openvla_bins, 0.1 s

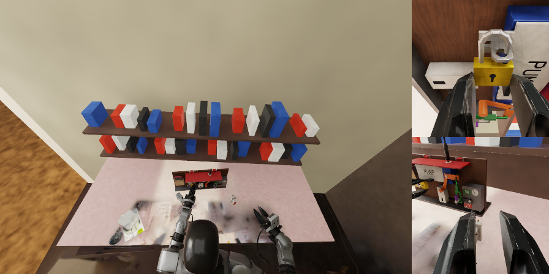R 267 379 811, -50 -60 62, 87 -34 37, 21. L -75 316 985, 25 -71 66, 1 -68 -74, 30. Camera 1021, 3 -70 -72

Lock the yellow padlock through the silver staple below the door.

128 128 128 128 128 128 69 128 128 128 128 128 128 58
